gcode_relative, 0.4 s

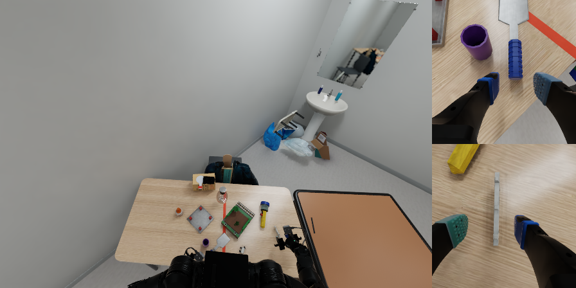R 247 -368 77, 57 16 -81, 27 -96 0, 53. L 116 104 58, 52 -51 -69, -71 -70 -2, 41. Camera -75 47 1195, 70 1 -72, 4 -100 2

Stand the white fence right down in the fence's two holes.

T1 G91 G1 X-1.4 Y-0.8 Z-1.2 A0.0 B0.2 C-0.1 S54.3
T2 G91 G1 X0.0 Y0.0 Z0.0 A0.0 B0.0 C0.0 S41.6
